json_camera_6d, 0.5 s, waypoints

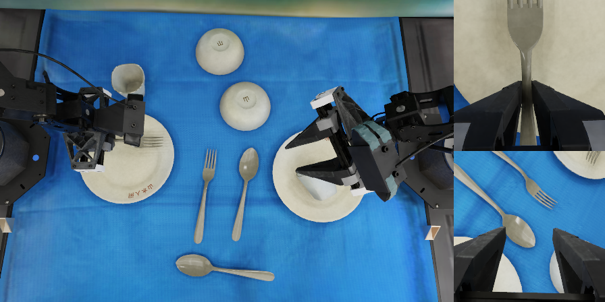R 114 10 488, -75 27 60, -46 -87 -17, 38. L -237 -23 635, 10 22 97, 0 98 -22, 6. Camera 678, 2 -24 -97
{"right": {"position": [0.114, 0.010, 0.488], "rotation": [-0.478, 0.405, -0.779, -0.457, -0.872, -0.174], "gripper": 0.038}, "left": {"position": [-0.237, -0.023, 0.635], "rotation": [0.995, -0.019, -0.094, -0.002, 0.976, -0.219], "gripper": 0.006}}

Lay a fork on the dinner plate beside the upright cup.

{"right": {"position": [0.086, 0.022, 0.519], "rotation": [-0.441, 0.591, -0.675, -0.731, -0.673, -0.112], "gripper": 0.038}, "left": {"position": [-0.246, -0.017, 0.662], "rotation": [0.997, -0.012, -0.075, -0.006, 0.973, -0.233], "gripper": 0.000}}
